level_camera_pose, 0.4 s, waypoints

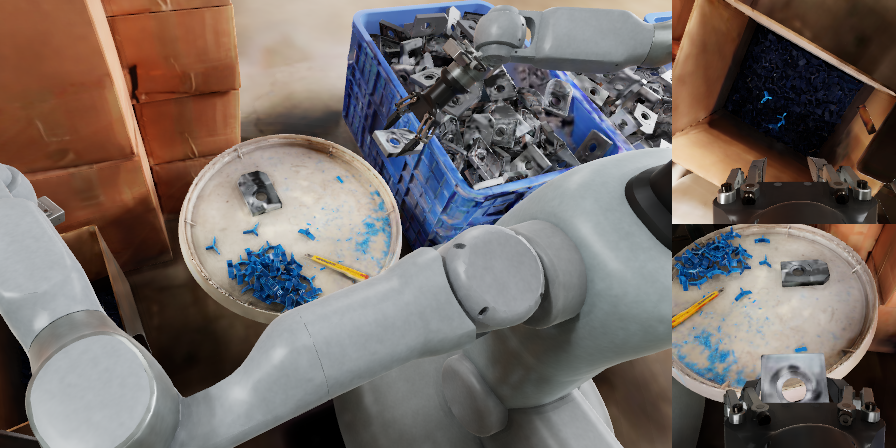R 220 692 683, -55 80 -26, -41 2 91, 71. L -422 765 280, -22 97 -10, 83 14 -54, 45. Camera 811, 11 83 55, 99 -14 0
R555673421445580474459502591071 L394691320478597490583514446045

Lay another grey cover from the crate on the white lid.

R516689406451584475456501590050
